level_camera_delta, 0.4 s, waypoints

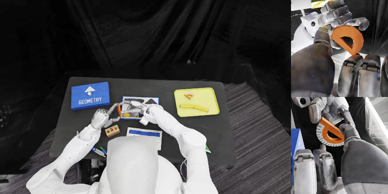R -152 1008 387, -90 -16 -41, 42 -55 -72, 54, tips -51 -66 201, -50 -131 201, -22 -77 99, -3 -78 93, 16 -85 82. L -173 1001 380, 70 35 62, -11 -81 57, 80, tips -59 50 200, -63 145 198, -28 75 100, -8 77 94, 9 86 86. Camera 1154, 0 90 43, 100 0 0

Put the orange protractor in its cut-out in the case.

R497500501500500500485t502497499i502504500m500500500 L500500500500500500493t500500500i500500500r500500500l500500500
